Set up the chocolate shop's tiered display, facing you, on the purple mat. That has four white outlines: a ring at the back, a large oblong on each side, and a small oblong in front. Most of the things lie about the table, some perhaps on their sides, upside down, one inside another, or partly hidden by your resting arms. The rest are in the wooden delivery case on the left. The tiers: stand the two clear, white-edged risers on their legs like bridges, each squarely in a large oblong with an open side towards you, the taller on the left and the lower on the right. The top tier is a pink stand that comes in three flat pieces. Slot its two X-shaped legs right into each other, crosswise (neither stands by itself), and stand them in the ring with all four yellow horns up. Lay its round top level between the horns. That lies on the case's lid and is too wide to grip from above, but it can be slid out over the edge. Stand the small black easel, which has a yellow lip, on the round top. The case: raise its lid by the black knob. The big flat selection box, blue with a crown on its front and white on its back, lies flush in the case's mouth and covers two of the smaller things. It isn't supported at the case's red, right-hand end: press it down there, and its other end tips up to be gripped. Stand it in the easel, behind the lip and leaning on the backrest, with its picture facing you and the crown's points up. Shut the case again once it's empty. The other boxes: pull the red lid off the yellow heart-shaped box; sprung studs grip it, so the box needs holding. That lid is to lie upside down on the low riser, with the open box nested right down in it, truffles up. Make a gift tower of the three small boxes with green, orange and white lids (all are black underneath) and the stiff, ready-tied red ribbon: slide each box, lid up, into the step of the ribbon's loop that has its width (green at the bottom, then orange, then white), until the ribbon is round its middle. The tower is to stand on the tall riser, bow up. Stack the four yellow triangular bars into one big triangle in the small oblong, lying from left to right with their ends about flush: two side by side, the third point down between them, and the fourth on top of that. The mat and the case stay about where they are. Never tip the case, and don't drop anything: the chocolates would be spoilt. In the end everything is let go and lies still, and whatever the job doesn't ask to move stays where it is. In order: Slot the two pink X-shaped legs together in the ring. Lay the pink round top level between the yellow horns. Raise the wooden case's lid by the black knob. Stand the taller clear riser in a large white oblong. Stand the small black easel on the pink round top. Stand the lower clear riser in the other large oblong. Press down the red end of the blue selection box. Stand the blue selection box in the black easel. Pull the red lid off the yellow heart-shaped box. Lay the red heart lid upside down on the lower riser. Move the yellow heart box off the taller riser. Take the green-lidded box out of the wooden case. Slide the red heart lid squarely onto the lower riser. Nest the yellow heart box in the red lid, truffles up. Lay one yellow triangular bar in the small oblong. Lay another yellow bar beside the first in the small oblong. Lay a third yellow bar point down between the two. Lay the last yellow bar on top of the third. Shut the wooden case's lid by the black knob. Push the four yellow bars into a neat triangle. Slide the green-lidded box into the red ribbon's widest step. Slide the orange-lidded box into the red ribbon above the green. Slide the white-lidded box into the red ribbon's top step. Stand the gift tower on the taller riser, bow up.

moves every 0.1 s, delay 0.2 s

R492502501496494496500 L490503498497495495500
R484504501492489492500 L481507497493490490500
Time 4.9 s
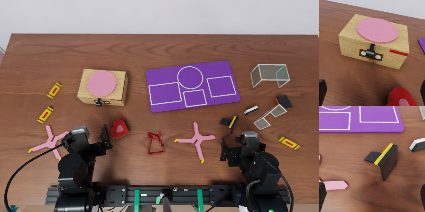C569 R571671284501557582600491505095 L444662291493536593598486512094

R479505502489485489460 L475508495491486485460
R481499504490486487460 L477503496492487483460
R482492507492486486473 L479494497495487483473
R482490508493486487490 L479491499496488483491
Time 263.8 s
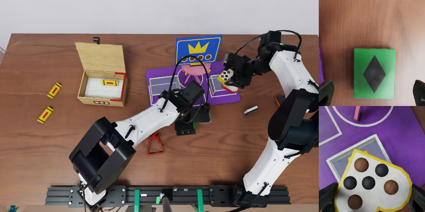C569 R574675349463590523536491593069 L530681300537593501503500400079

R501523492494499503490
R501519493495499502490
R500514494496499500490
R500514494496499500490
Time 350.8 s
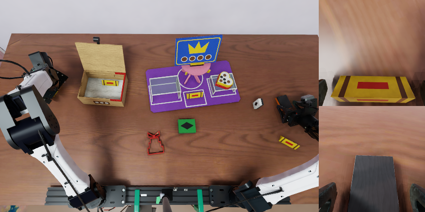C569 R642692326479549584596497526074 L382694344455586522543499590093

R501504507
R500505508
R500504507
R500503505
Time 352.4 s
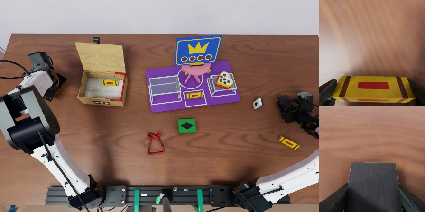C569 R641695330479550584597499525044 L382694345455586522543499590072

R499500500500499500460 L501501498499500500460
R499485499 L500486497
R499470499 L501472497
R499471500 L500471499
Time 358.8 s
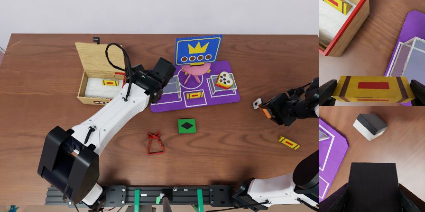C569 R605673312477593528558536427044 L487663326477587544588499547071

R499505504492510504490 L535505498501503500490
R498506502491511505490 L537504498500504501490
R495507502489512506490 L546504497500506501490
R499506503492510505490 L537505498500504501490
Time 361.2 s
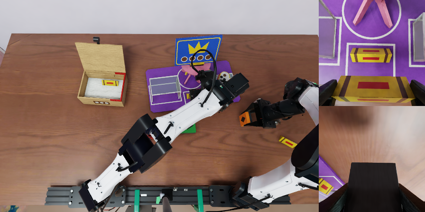C569 R587680305451587501504503400044 L545673329496585552599496514071

R499512499496502502490 L497538498496501504490
R499511500496501502490 L498538496495501504490
R499511500496501502490 L497537496495500504490
R499511500497501502490 L498534496496500504490
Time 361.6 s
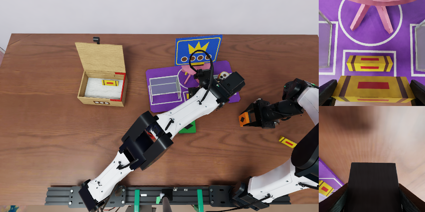C569 R587681305451587501503503400044 L544677331496585553599496514071

R500508501 L498533496496500503490
R500503501 L498533496496500503490
L497533496496500503490
L497531496496500504490
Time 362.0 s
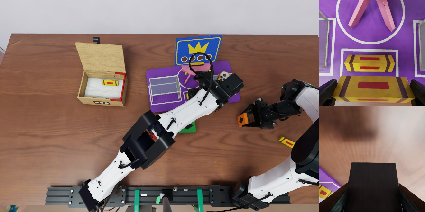C569 R587683305450587499503501400044 L544680331496585552599496514071

L496529495496500504490
L497527496496500503490
L497525496496500503490
L497525496496500503490
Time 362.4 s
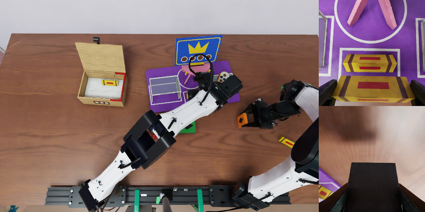C569 R587684305450586499502500400044 L544682331495585552599497514071

L497524496496500503490
L497521496497500502490
L498514497
L500505499
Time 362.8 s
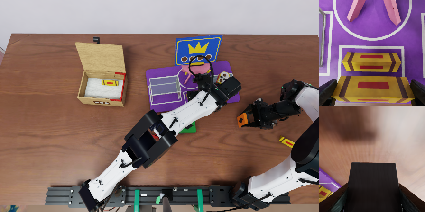C569 R587684305449586499502500400044 L544686331494586551599499514071

hold
hold
hold
L501498501
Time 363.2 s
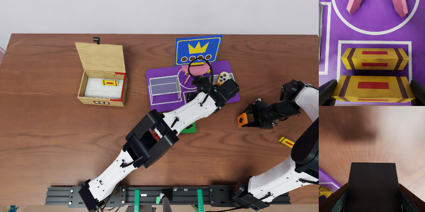C569 R587684305449586499502500400044 L543688330493587549599500514071

hold
L501498501
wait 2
L501498501
hold
R501505500 L501503503500500500490
R501510501 L501507505
R500509499 L501507505499499500490
R499510496 L501507504
R498510495 L502504502
R497512494 L502504501
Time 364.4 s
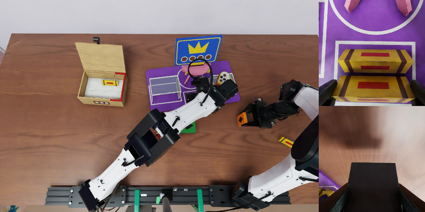C569 R587686306450587500502502400044 L543691331492587549599501514071

R497509493497500501490 L502503501
R497509493 L501502501
R497509494 L501501500
R497511493
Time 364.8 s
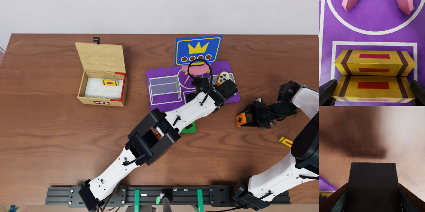C569 R588688306450587500502502400044 L543692331492587549599501515071

R497508493
R497505493
R497503494
R497503494
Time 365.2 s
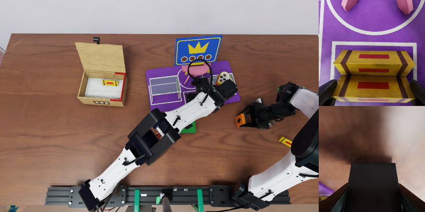C569 R588690306450587500502502400044 L544692331492587549599500515071

R497503494
R498503495
R499502497
hold
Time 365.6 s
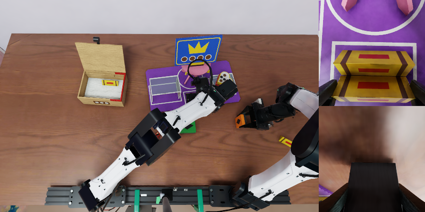C569 R587691305450586499502500400044 L544692331493587549599500515071

hold
hold
R500500499500500500523 L500501500500501500524
R500500499500500500523 L500501500500501500524
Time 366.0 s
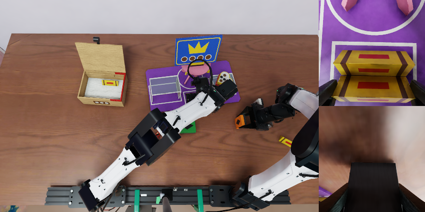C569 R587691305450586499502500400044 L544692331493587549599500515071

R500500500500500500520 L499501499500500501519
L498500499
L498499499
L498498500
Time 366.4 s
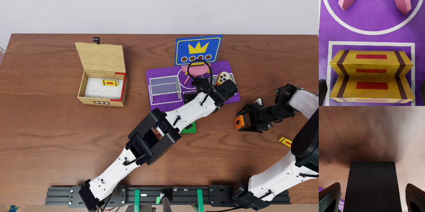C569 R587691305449586499502500400065 L544693331493587549599499515093

R506489500 L501488494
R512479500 L504478488
R520467503 L507466484
R529459509505499497500 L512453483503500497500
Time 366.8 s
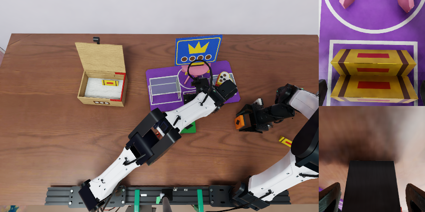C569 R586691304448586497502498400065 L543693330491588547599502515093

R526465510506499496500 L514452485505501495500
R520474509507498496500 L514452491506500494500
R520483504507493495500 L510442497506500494500
R525487500507488494500 L506435500506499494500
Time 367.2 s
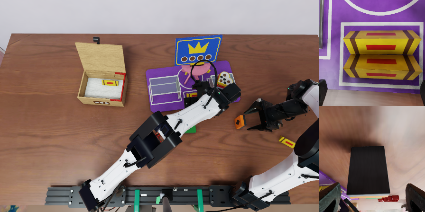C569 R591682304447585496501496400065 L543690325488589544599506514093

R530490498507485493500 L507427502507500494500
R535494495507481493529 L499425504508500493500
R537499493506479493529 L490428506508501493500
R530500494504482494513 L488442504507501495500
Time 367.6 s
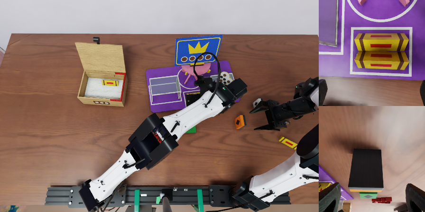C569 R597680303450587495510500400073 L543679324488589544599506515093

R529500494504481494500 L475456505506503497500
R530498493504481494500 L462471507504503500500
R531498494504482495500 L458478507504503501500
R531498493504482495500 L457478508504504500500
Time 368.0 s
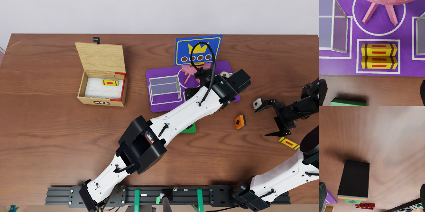C569 R604681301455589490526502404094 L540666325493587548599500514093

R530499493504482495500 L457480506504505500500
R530499492504482495500 L455481504504506500500
R524498494503486495500 L468483502503506500500
R524497494502485495500 L469485501502506500500
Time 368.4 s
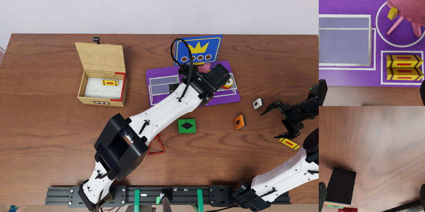C569 R612681298460591486541504409094 L526664329493586551599500513093

R525497495502484495500 L467487502503507499500
R529498494503483495500 L458488502502507499500
R524498494502487496500 L468485501502506500500
R525497494502487496500 L470485501503506500500
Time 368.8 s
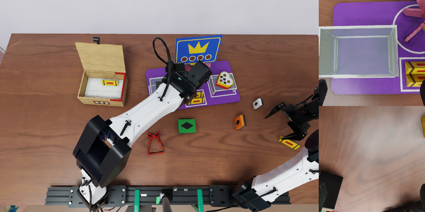C569 R617682297466592482553504415094 L514664331494585552599500511093

R526497494503485496500 L469487502503507499500
R530498493503484495500 L459490502503507499500
R525498495502487496500 L469488502503506499500
R526498496503486495500 L471488500502507500500
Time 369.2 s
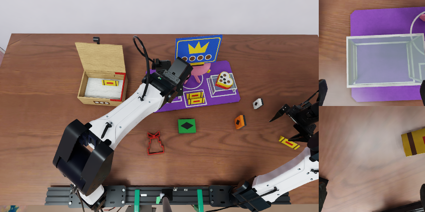C569 R623683294470593480563504423094 L502663333495584554600500508093

R528498496503485495500 L470489500503508499500
R531498494503483495500 L461490501503507499500
R526498496503487495500 L470489500503506500500
R526498496503486495500 L473489500503507500500
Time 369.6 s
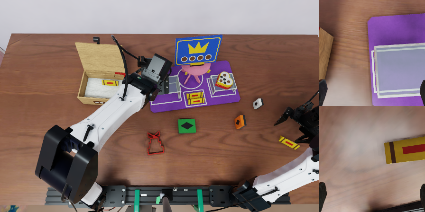C569 R628683292475594478572503431094 L490663335497584555600500506093

R527498495503485495500 L472491500503508499500
R531498494502484495500 L462491501503508499500
R526497495502487496500 L473490500503507499500
R518501497501491497500 L475490500504508499500
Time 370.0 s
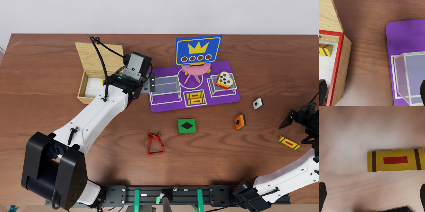C569 R633684290480595477581503441094 L479663337498583556600500504093

R512505498501494497500 L474491501504509499500
R508510497501496498500 L464491501503508500500
R504509494 L475490500503508500500
R501506492 L477492500504509499500
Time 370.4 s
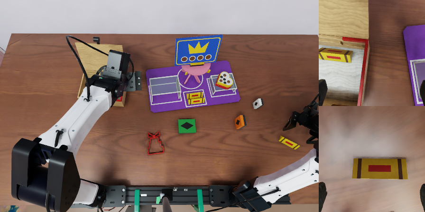C569 R638685290486597478585501448094 L466663339499582557600500502093

R503503494 L475494501505509499500
R503502495 L470496501504508499500
R503502495 L473506500504508500500
R502501496 L479515501504509500500
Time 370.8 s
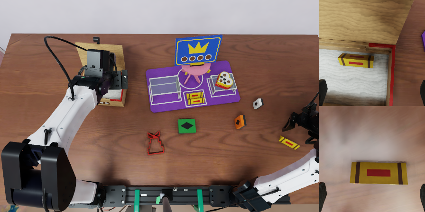C569 R638687289486597478586501449094 L455663341500581558600500500093

R501501497 L488517497502508499500
L497525496500507499500
L503529496499506499500
L504532494498505499500
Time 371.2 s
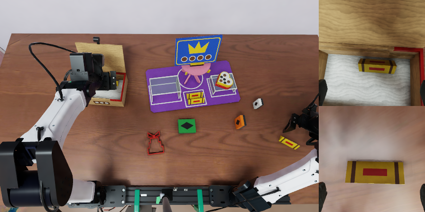C569 R638687288486596477586501449094 L446667343502578562600500497093

L503528493498504499500
L503522494499504499500
L503517495499503499500
L503514497499503499500
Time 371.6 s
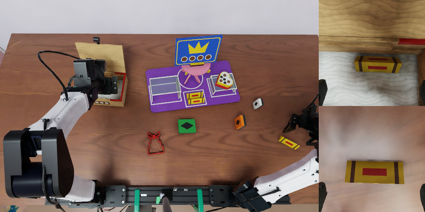C569 R638687288486596477586501450094 L446675343503579562600500495093

L503512499500503499500
L503510501
L503510500
L503510500
